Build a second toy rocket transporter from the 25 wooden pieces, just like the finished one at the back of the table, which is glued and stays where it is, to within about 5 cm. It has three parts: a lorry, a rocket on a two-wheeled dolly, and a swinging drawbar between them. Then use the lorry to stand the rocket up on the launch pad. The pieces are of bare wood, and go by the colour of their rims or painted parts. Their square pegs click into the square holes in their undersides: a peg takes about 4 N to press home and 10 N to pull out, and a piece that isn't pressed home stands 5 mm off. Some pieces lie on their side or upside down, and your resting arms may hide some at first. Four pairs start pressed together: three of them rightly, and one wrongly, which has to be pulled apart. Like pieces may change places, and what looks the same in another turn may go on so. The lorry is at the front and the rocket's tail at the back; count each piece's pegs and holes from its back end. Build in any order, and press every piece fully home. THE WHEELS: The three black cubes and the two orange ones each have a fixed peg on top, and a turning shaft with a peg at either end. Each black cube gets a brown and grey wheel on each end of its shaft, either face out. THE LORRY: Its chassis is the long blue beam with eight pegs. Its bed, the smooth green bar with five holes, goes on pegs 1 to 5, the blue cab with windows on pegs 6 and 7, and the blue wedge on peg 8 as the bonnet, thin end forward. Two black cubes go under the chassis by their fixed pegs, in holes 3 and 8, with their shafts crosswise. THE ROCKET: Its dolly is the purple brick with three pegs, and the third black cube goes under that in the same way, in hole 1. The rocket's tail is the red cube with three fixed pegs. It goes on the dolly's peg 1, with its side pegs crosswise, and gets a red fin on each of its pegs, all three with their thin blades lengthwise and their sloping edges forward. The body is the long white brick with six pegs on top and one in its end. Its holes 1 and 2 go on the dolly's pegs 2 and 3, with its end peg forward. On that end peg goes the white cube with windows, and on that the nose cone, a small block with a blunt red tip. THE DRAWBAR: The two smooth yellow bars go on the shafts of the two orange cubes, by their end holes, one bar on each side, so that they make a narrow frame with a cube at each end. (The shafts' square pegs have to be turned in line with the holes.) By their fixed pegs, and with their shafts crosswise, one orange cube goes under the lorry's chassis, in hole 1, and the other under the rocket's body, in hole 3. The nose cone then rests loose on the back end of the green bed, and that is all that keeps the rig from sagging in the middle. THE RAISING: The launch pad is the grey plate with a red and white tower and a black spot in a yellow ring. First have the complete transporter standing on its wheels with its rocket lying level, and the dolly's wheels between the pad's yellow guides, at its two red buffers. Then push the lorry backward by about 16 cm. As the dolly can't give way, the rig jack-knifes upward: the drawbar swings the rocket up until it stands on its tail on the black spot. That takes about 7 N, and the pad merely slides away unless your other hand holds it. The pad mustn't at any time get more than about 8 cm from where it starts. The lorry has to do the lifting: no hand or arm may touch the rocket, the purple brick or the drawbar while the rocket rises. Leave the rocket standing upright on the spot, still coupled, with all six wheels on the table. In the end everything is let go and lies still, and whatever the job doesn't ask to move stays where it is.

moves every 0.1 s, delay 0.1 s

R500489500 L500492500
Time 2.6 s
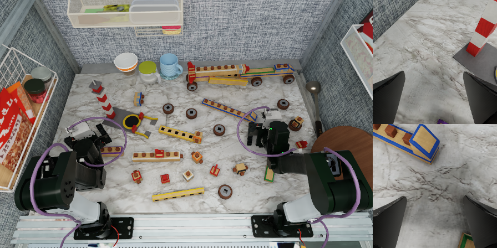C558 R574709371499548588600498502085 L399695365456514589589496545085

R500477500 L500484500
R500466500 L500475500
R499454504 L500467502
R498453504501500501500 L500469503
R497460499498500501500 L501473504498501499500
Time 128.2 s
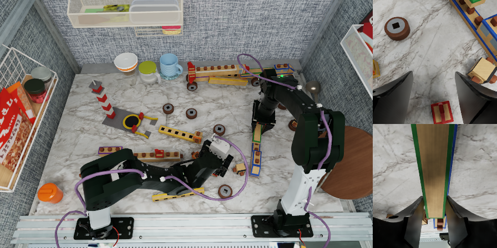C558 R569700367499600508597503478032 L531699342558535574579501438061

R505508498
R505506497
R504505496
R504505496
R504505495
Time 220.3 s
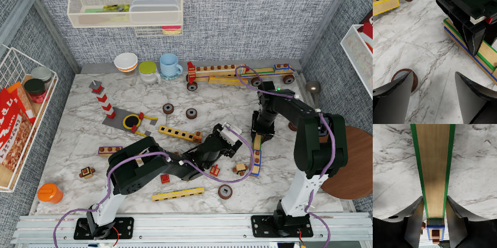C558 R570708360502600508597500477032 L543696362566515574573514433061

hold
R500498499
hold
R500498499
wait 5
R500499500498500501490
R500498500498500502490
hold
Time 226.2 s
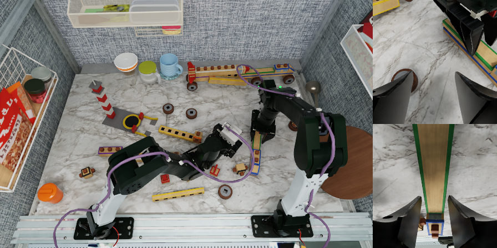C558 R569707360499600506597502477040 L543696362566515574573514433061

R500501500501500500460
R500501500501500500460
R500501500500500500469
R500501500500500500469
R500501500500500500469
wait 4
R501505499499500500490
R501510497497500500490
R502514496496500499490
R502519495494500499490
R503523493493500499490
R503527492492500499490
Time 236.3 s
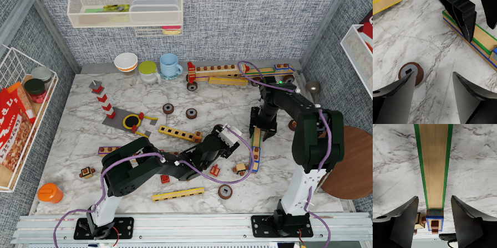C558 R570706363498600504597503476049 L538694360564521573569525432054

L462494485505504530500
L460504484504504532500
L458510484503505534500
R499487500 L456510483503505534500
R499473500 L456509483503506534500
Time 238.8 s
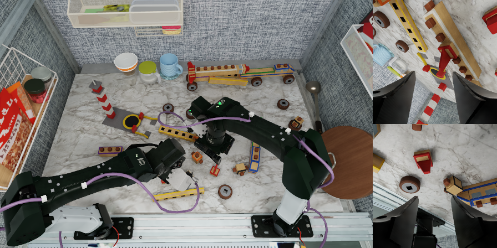C558 R526690332497600500559501581049 L476688335520585549443550435054

R489520492499486498500 L449518476487519529500
R495526496499492497500 L449519475486520529500
R498526498499495497500 L450519474485520527500
R500524497498497497500 L452520475485519525500
R499519497498497497500 L460518477486515522500
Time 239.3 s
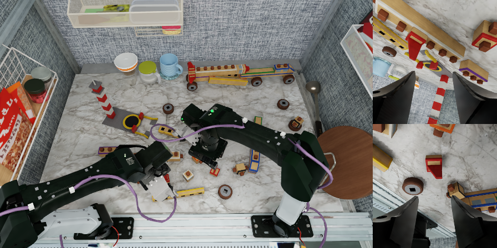C558 R523692330497600501549501587049 L462690330506592538421528445054

R499517497498497497500 L466518479487514519500
R500516496498497497500 L471518481488512517500
R500516496498497497500 L471519482488510515500
R500516496498497497500 L474516483489508513500
R501516496498497496500 L477514484490507511500
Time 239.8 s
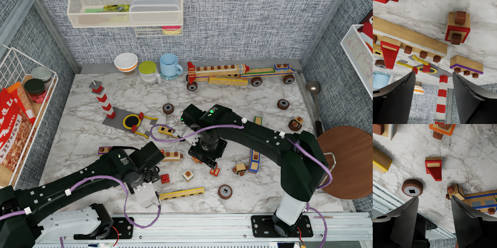C558 R523693330496600501549500587049 L454694327496595531412511455054

R501516495498497496500 L481515485491505510500
R501516495498497496500 L483517486492504509500
R501516495498497496500 L485518487493503508500
R501516495498497496500 L486518489493502507500
R501516495497497496500 L489514491494501506500
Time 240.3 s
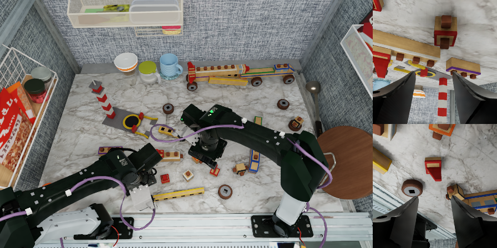C558 R523693330497600502548500588049 L451697325493596528409506458054

R501515496497497497500 L491511492495501505500
R500510498 L491510491495501505500
R500505499 L490510491494501505500
R499503499 L490510490494501506500
R500503499 L490510490494501506500
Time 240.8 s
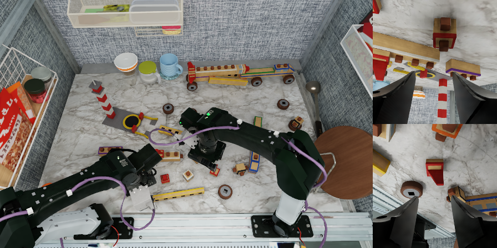C558 R523696329499600500547501588049 L451697326494596528410507458054

R500503499 L490510490494501506500
R500503499 L490510491494501506500
R500503499 L490510490494501506500
R500503499 L490509491494501506500
R500503499 L490510490494501506500
R500503499 L490510490494501506500
R501502499 L490509490494501506500
R500501499 L490510490494501506500
L490509490494501506500
L490509490494501506500
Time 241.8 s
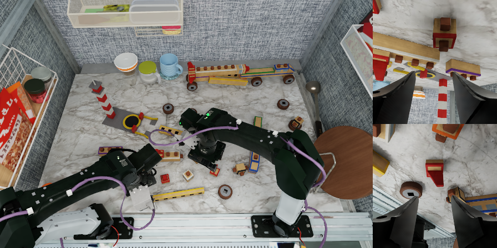C558 R523697329500600499546501589049 L451697326494596528410507458054

L490510490494501506500
R500513500 L491518491494501505500
R499524500 L491525491494500505500
R499526500 L491526490494500505500
R497525501 L492525491494500505500
R494520503 L493521493495500504500
R494517503502500503500 L493521493495500504500
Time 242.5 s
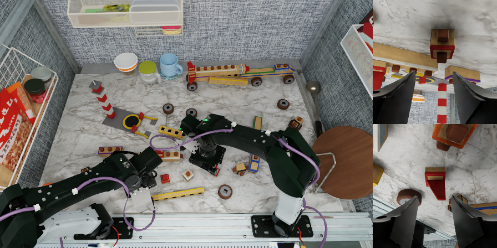C558 R524705329502600498546501589049 L451702325493596527409506458054

R495516503 L492520492495500504500
R496511503 L491516492495500504500
R496508502 L491515492495500504500
R497507502 L490514492495500505500
R497508501 L490516491494500505500
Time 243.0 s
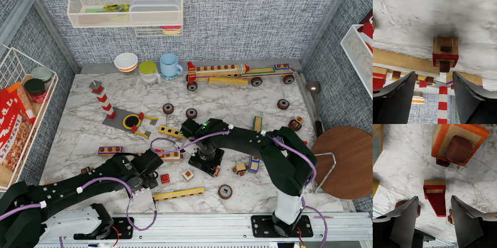C558 R523710329500600499546501589049 L452705326494596528410507458054

R498510500 L489516491494500505500
R498510500 L489516491494500505500
R498507500 L489514490494501505500
R498503501 L489513490494501506500
R498501501 L489513489494501506500
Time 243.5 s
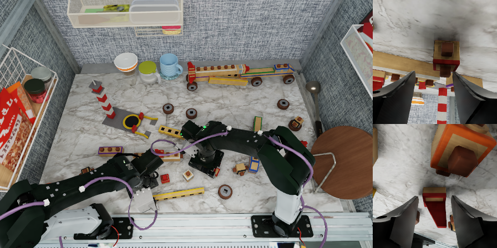C558 R523713329500600499546501589049 L451706327494596528410507457054

L489513489494501506500
L490513489494501505500
L490513488493501505500
L490513488493501505500
L490513488493501505500
L490513488493501505500
L490513488493501505500
L490513488493501505500
L490513488493501505500
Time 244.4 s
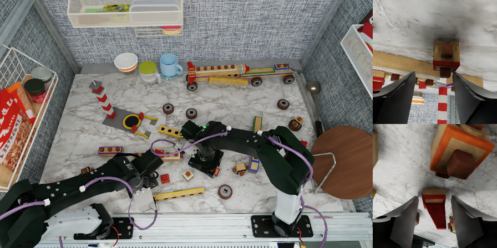C558 R523713329500600500546500589049 L451707327494595529410507457054

L491512488493501504500
L493510488493500503500
L494509487493500502500
L494509487493500502500
L494509487493500502500
L494509487493500502500
L494509487493500502500
L494509487493500502500
L494509487493500502500
L495509487493500501500
L495509487493500501500
L494509487493499501500
L495509487493499502500
L495509487493499502500
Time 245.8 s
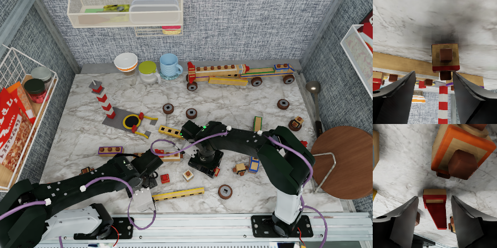C558 R523713329499600499546501589049 L450707327492595530409505459054

L495509487493500502500
L495509487493500501500
L495509487493500501500
L495509487493500501500
L495509487493499501500
L495509486493499501500
L495509486493499501500
L495509487493500501500
L495509487493500501500
L495509486493500502500
L495510486493499502500
L495510486493499502500
L495509487493500501500
R500486500 L497496489495500501500
R500472500 L499483491497500501500
R500458500 L499475489496500501500
R497446502 L500468490496499500500
R497444502 L502466492498499499500
R500450500 L500470493
R503461497 L498477492498499501500
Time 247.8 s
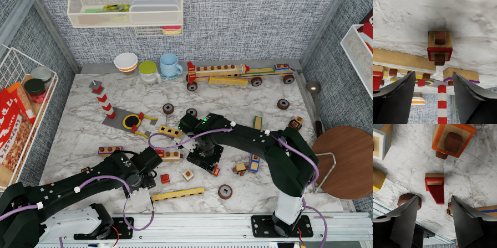C558 R521702330499600500546501589049 L450702325491597525409502459054

R504472497 L497488494
R503479498 L499493498
R501482500 L500497501
R500486501 L501497501
R498490502 L499497501
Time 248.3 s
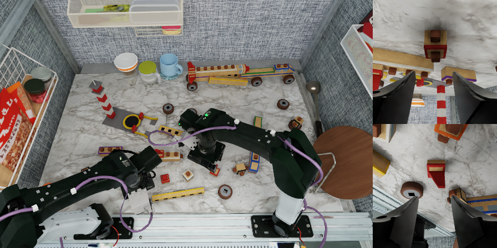C558 R523697329501600498546502589049 L449701323491597522409500459054

R497493503502500502500 L499497500
R498496503502500502500 L499496501
R498497502 L499496501
R499497502 L499496501
R499497501 L500496501
R499497501 L500496501
R499497501 L500496501
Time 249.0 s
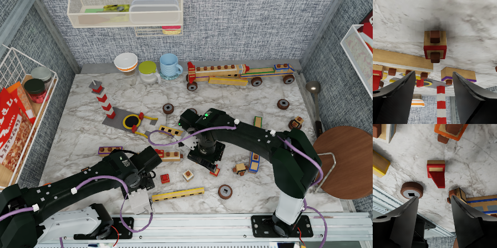C558 R523698329501600498546502589049 L449701323490597521409500459054

R499496501 L499496501
R500496501 L499496501
R499496501 L499496501
R499496501 L499496501
R499497501 L499496501
R499496501 L499496501
R499496501 L500496501
R500496501 L500496500
R500496501 L500496501
R500496501 L500496501
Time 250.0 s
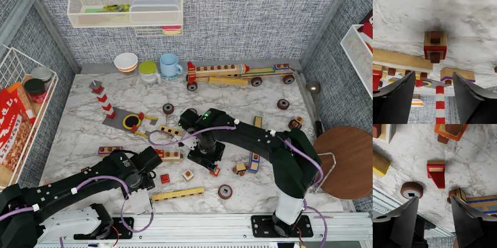C558 R523698329501600498546502589049 L449701323490597522409500458054

R499496501 L500496502
R499510501 L499504502
R500520501 L499510502502501500500
R500523501 L498513501
R498522503 L498514502
R495520505502500502500 L501512505
